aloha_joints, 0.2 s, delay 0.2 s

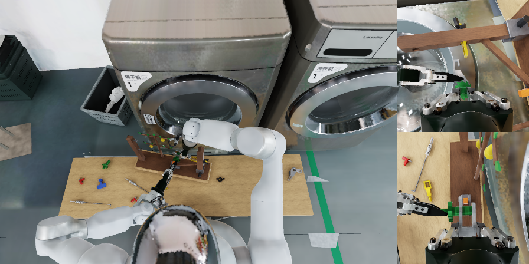R joints 50 86 -111 77 97 -33 -26, 518 53 345, 3 25 -97, 97 -24 -3, 30. L joints 26 -34 63 -105 32 37 -30, 478 88 343, 88 -46 -13, -6 16 -98, 12. Camera 41 -41 1491, 47 1 -88, -3 -100 -2
[0.452, -0.588, 1.098, -1.841, 0.563, 0.639, -0.527, 0.12, 0.876, 1.498, -1.938, 1.336, 1.700, -0.579, -0.448, 0.31]

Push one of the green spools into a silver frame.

[0.478, -0.603, 1.047, -1.810, 0.587, 0.600, -0.514, 0.00, 0.876, 1.498, -1.938, 1.336, 1.698, -0.580, -0.449, 0.00]
